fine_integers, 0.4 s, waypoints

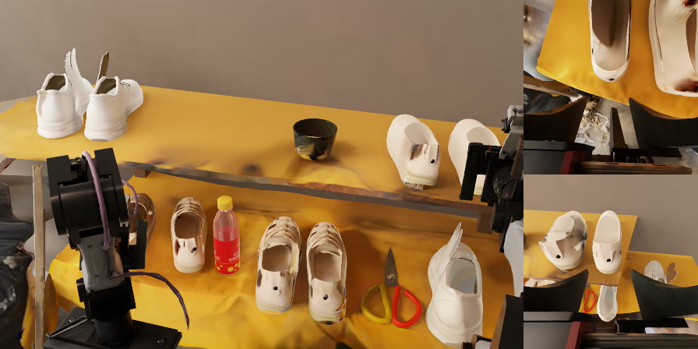R 307 -302 317, 98 11 -14, 11 -99 -1, 86. L 203 416 41, 69 20 -69, 28 -96 0, 86. Camera -592 -130 827, 82 23 -52, 27 -96 0
30687,-30242,31743,-23113,-1196,-20058,8596,20284,41577,4079,-27709,-3937,-11770,8648

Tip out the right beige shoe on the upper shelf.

30782,-30205,32973,-22995,-1211,-20165,8680,20280,41575,4076,-27714,-3940,-11763,8700
